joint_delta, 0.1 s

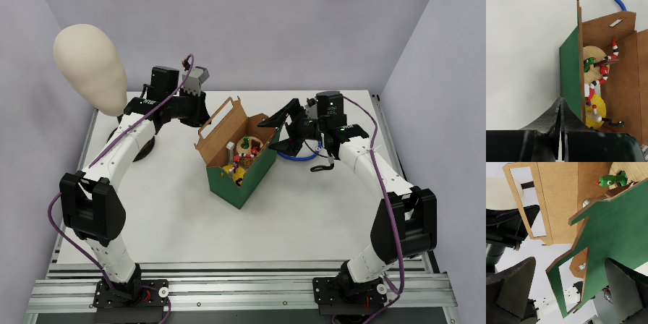R joints 12 91 73 -20 -37 67, 381 -83 241, 47 73 -49, -30 -39 -87, 80. L joints -17 103 97 -33 25 -1, 443 92 234, 54 -61 -58, -57 -77 28, 0. Camera -154 3 952, 53 -1 -85, -1 -100 1

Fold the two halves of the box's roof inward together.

R527540582452552500500 L460460514472443616500
